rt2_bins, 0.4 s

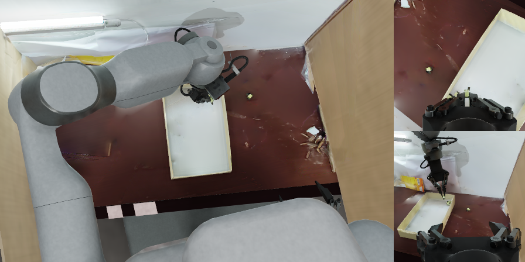R 125 -219 222, 85 13 -51, 14 -99 -2, 89. L 407 -89 83, -9 -11 -99, -42 90 -6, 9. Camera 123 16 1340, 16 -4 -99, -23 -97 0

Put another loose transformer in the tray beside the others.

0 128 128 128 128 128 128 0 148 134 117 138 129 69 244
